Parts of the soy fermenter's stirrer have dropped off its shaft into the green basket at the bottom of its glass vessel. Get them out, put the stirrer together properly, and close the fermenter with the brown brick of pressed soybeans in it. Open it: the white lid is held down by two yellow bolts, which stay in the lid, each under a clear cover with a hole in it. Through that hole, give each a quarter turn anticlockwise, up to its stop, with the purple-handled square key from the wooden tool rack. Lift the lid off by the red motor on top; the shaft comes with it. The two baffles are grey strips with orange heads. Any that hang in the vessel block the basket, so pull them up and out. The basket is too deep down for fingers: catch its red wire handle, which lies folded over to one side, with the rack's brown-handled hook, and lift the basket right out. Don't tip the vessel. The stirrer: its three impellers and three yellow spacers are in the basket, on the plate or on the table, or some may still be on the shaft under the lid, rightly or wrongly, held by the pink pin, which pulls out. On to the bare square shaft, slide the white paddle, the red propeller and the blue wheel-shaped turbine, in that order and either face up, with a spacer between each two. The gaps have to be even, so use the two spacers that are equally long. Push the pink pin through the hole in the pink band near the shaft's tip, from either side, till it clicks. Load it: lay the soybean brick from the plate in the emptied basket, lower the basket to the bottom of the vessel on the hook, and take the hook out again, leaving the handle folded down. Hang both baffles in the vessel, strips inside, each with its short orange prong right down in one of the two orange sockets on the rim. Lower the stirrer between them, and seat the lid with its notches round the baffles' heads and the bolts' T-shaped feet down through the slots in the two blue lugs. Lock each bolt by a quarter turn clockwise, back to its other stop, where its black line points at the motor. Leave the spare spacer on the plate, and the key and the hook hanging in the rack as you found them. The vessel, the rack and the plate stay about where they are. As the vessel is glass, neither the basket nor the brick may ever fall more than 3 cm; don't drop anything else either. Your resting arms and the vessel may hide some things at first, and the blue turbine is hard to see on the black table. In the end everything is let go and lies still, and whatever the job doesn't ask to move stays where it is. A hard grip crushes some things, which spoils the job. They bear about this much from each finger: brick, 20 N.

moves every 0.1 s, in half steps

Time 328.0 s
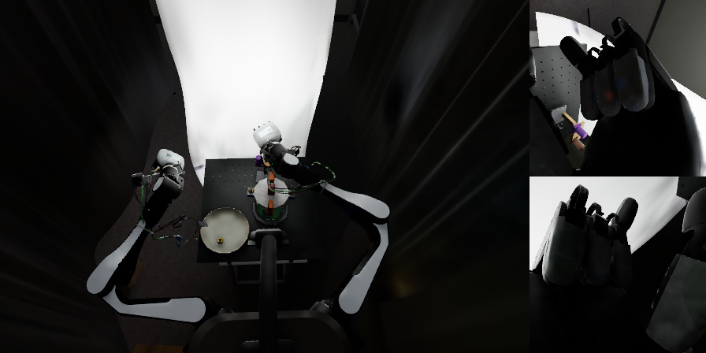C557 R504729430462591517525528407048 L412736400501600500496500600027

R469558519463540487500
R468546515468536488500
R471540512471536488500
R472532508477532491500
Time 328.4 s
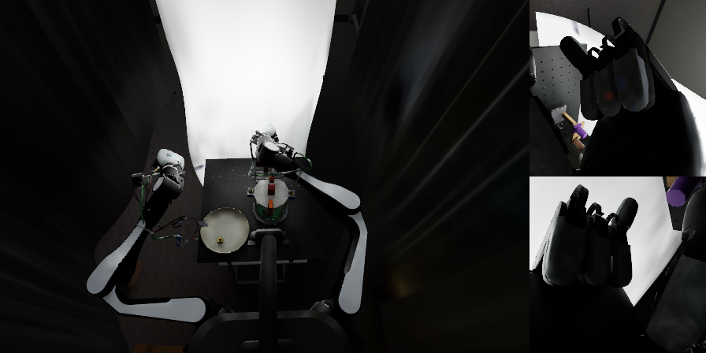C557 R504738434472596506499506400048 L412736400501600500496500600027

R471524504480526496500
R475514498490512498500
R480506496
R489502496
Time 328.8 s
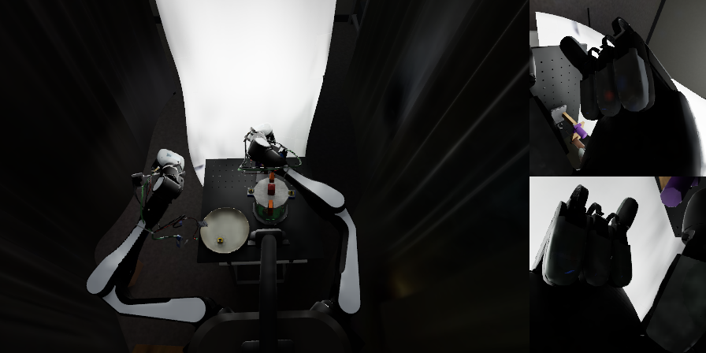C557 R501740435474596502491500400048 L412736400501600500496500600027

R496502498
hold
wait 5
R490518504
R481536509499498498500
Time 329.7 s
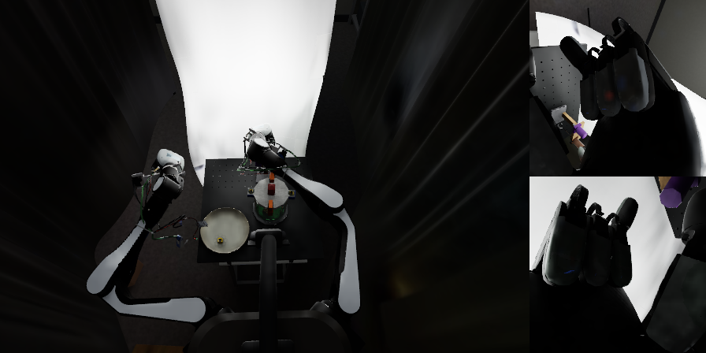C557 R500742435474597502490500400048 L412736400501600500496500600027

R480548504
R479548500
R486542499
R494536500
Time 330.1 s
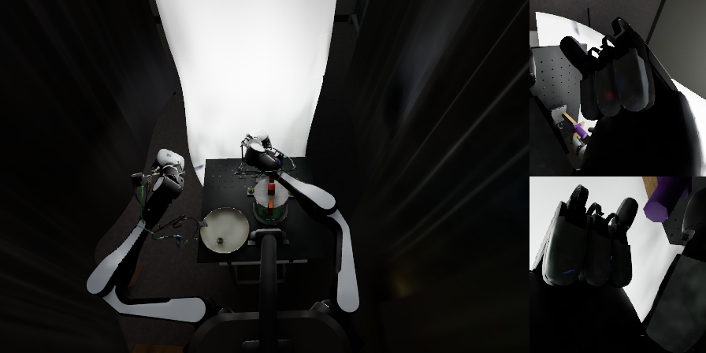C557 R498751436474597501491499400048 L412736400501600500496500600027

R499520498
R500508500
hold
hold
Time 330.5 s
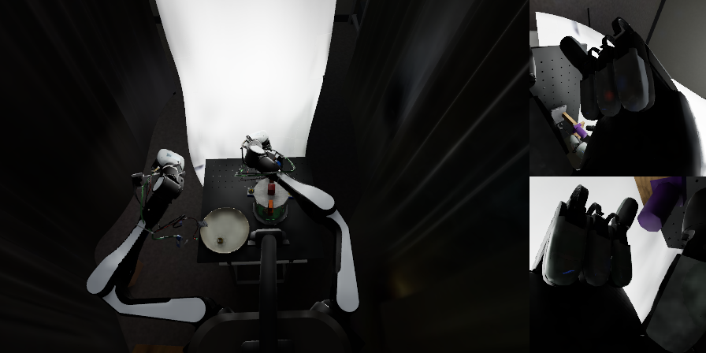C557 R498753436475597501491499400048 L412736400501600500496500600027

hold
hold
R497498500500498500460
R499500498500498500460
R499500498500500500469
